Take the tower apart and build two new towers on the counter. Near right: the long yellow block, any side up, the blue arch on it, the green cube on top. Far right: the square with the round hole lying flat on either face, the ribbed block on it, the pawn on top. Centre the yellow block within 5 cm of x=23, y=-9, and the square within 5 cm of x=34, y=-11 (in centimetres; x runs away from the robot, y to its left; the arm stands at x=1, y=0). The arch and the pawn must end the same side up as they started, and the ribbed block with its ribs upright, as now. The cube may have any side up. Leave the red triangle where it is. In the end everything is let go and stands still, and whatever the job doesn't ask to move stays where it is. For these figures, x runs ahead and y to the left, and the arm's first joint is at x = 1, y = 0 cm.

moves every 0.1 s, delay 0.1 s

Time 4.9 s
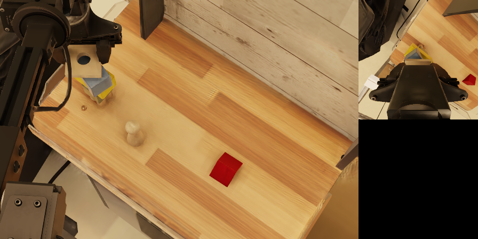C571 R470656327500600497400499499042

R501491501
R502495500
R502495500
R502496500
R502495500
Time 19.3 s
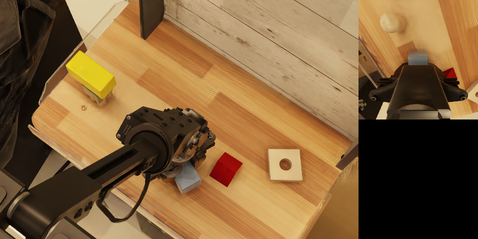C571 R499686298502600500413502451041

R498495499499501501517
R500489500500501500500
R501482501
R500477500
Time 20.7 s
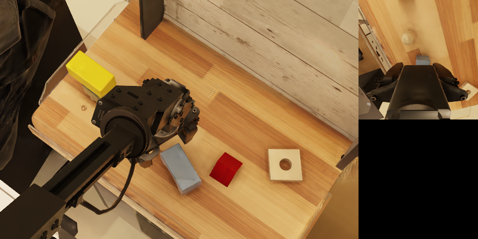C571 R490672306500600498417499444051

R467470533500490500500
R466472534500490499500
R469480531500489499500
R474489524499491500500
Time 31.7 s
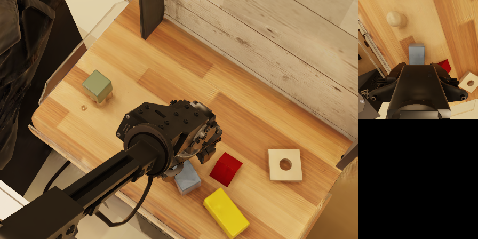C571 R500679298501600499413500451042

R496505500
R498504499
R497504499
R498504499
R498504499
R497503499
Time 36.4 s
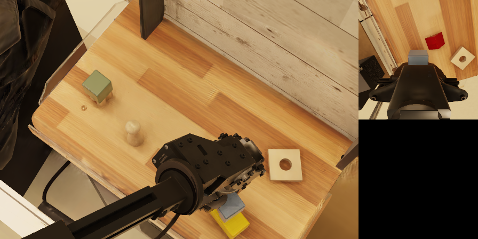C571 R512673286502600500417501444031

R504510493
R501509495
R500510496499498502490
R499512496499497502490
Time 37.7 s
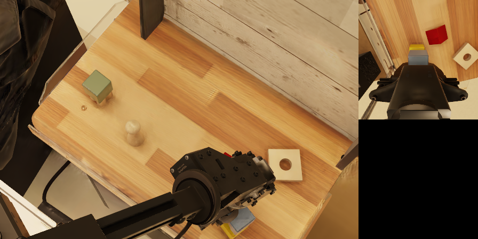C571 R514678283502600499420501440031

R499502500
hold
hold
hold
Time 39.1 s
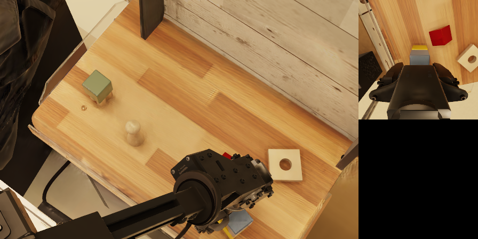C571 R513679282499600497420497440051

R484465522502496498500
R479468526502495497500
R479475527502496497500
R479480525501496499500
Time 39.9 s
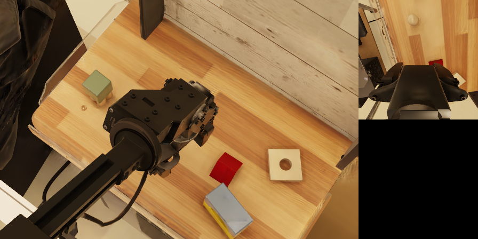C571 R496665300500600499427499432051

R484498519501497499500
R479501523501497499500
R475502528501495499500
R482501521501497500500
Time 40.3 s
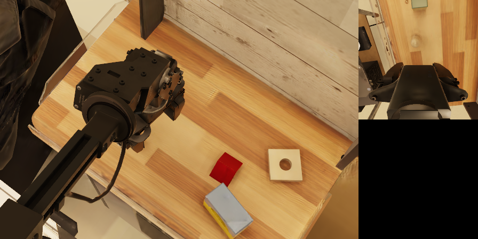C571 R488665308501600499430500429051

R483504520500497500500
R479507524501497499500
R476509526500497499500
R482506518500497500500
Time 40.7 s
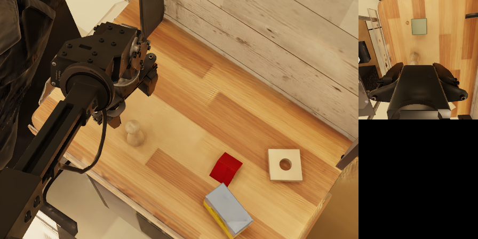C571 R480668316501600499433500426051

R486506515
R487505515501499499500
R487505514
R490505511500499500500
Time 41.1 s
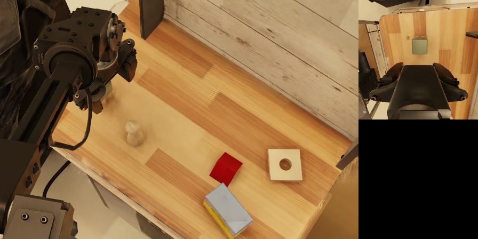C571 R475671321501600499435499424051

R493503510
R494503509501500500500
R494502508
R495502507500500499500
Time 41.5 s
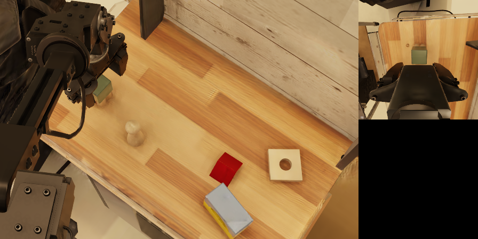C571 R473673323501600498436499423051

R495502507
R494501507
R497500505
R499499504
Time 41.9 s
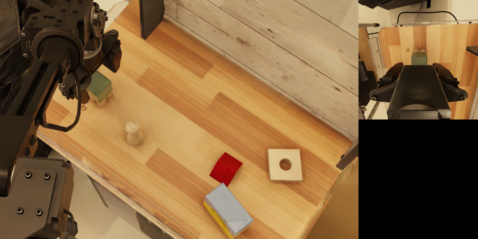C571 R471674325501600498437499422051

R500499503
R500498504
R500499503
R500499503
R500499502
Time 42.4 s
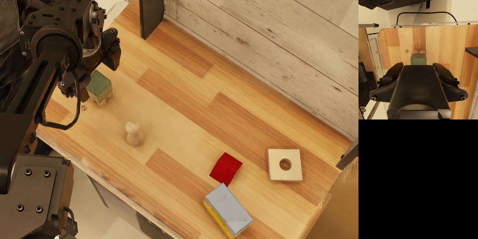C571 R471673325501600498436500423051

hold
hold
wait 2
R499510498500503501500
R498521495499507501500
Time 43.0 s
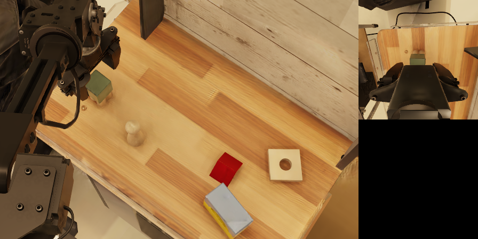C571 R471674327502600501435502424051

R498516495498505501500
R498513493497502501494
R498511497499501501494
R498509496
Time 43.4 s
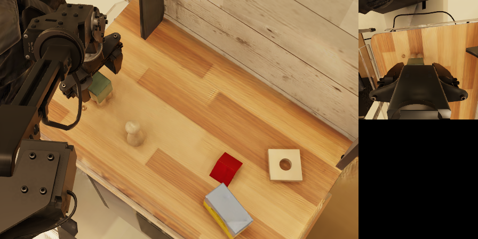C571 R471679327502600501432502427046

R499507496
R499504497
R499503497
R500500496499500501473
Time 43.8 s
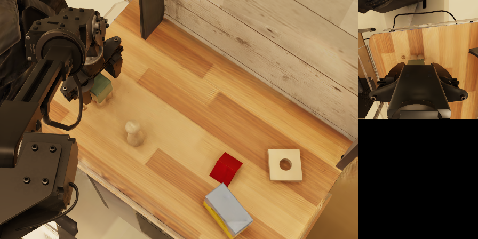C571 R471680326502600500432501427039

R501499496499500500473
R502494498500500500485
R502488499500501500491
R501482500500501500472
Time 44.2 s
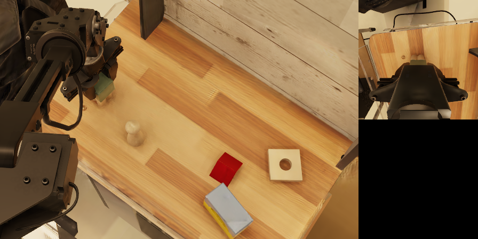C571 R471679325501600498432499427028

R501478499501500500472
R502484501502500500472
R501492501
R501496499
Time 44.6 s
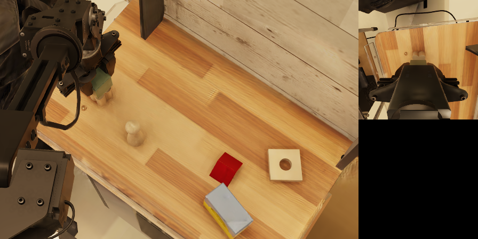C571 R471675326501600499432500427028

R501497499
R501497499
R501497499
R501497500
hold
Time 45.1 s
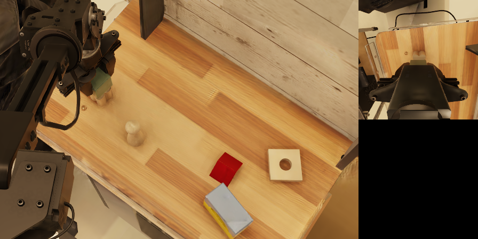C571 R471675326501600499432500427028

hold
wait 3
R508495489499501500490
R517491477498502501490
R519490477
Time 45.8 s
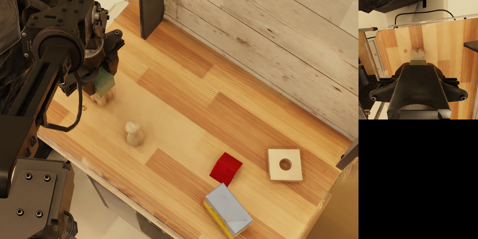C571 R476671322502600499430501428028

R520490476499502500490
R521487476499502500490
R523485475500503500490
R514492483
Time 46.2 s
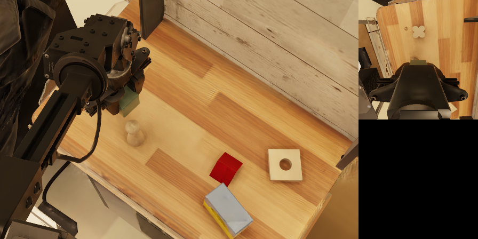C571 R483666314501600499429500430028

R514493483500502501490
R518491477499501501490
R523488473499503500490
R514493483
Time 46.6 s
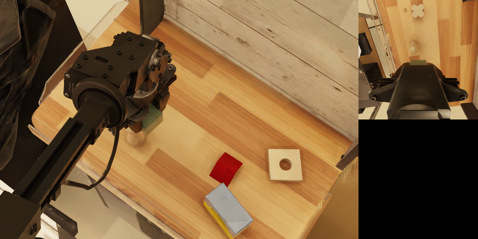C571 R491661306501600499427500431028

R515496483500503501490
R520496476
R524495472500504501490
R515497482500504500490
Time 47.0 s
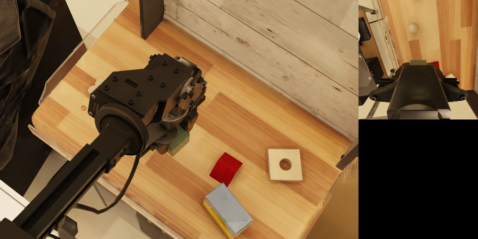C571 R499659299502600499426501433028

R514502484500503500490
R518505480500502500490
R520510478500504501490
R518514480500504502490
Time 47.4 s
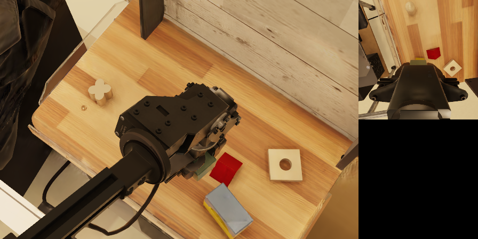C571 R507659291502600500423501436028

R510512487499503502490
R506515491
R506518493500501501490
R505519492
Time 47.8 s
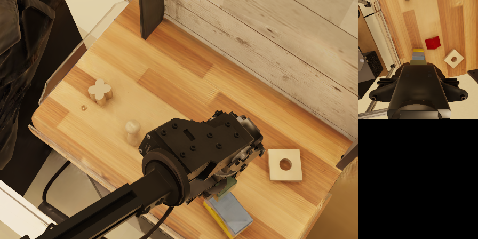C571 R511664287503600500421502438028

R504516492
R502513494
R501512495
R501511496
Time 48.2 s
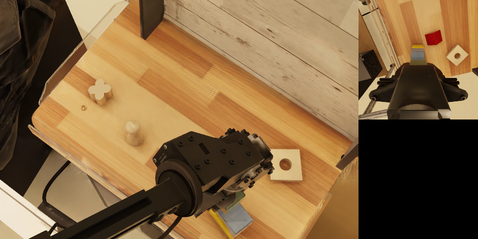C571 R513667285503600499421502438028

R502511496500501502490
R501511496
R500511496
R499508498
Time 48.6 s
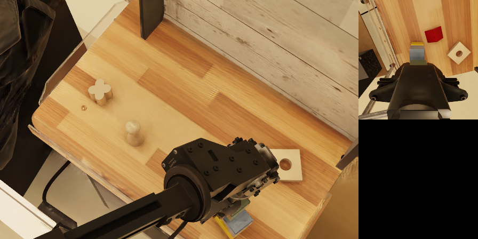C571 R514669283502600499421501439028

R498506499
R497505500
R497505500
R498505500
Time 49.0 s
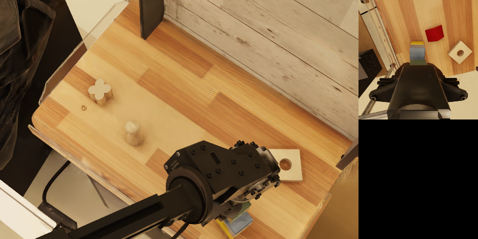C571 R514670283501600499421501439028

R499504500
R499502500
hold
hold
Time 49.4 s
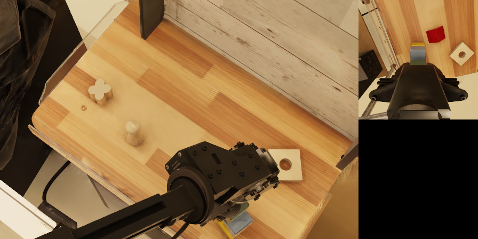C571 R514671283501600499421500439028

hold
R500503500
R499504501
R499504500
R499502500
R499499501500500500524
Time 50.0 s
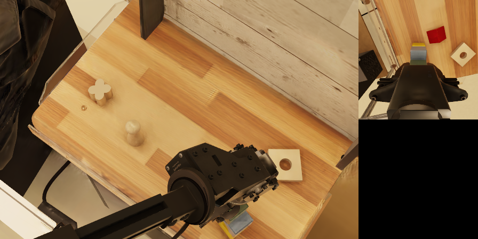C571 R514672283501600499421500439028

R500497501500500500524
R501490501500500499519
R503483502
R493474512501499498500
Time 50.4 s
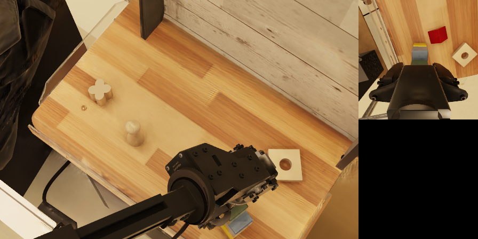C571 R513671283498600498421497439051

R483466522501497497500
R477472528501496497500
R477480529502496497500
R478485525501496499500
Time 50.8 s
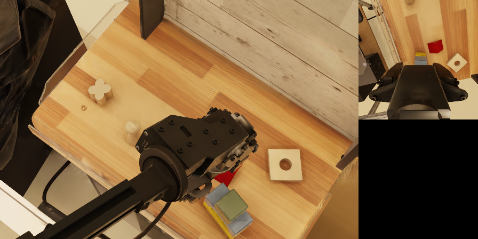C571 R504661293500600499423499436051

R477492525501496499500
R477498528501496498500
R480501524500496499500
R480504524501496499500
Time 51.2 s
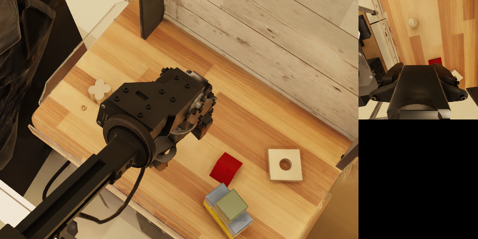C571 R496661300500600499426499433051

R478508526501496499500
R483506519500496499500
R483508518500497499500
R480511523500498499500
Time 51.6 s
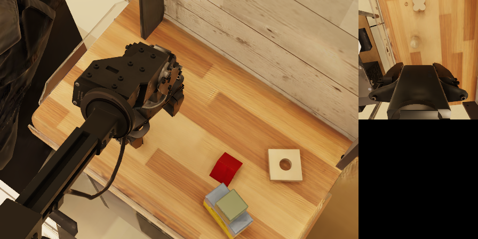C571 R488665309500600499428500431051

R481511521500497499500
R481513521500497499500
R480515524501497499500
R479517523500496500500
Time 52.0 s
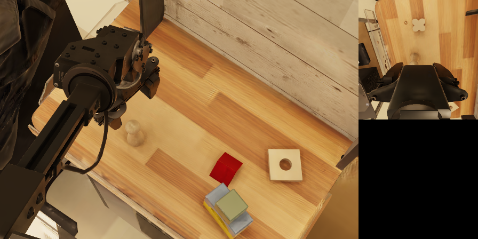C571 R481670316501600500430500428051

R485511516
R487510513
R489510513501499499500
R490510512
